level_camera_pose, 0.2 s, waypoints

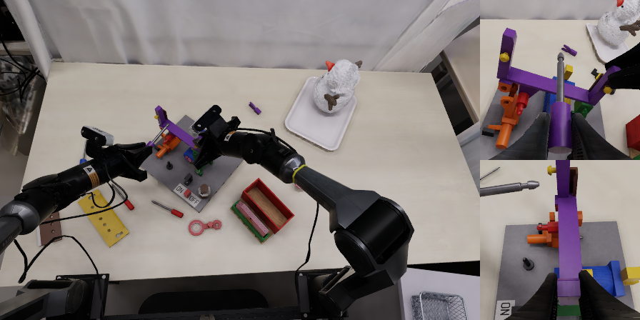R -28 679 360, -56 71 42, 60 0 80, 15. L -161 665 319, 62 42 66, 78 -33 -53, 16. Camera 859, 10 91 41, 99 -11 0
R493670340444571542560500580015 L460666330562542566578467447016

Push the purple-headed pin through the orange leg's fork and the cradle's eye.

R493670340444571542560500580000 L460666330562542566578467447000
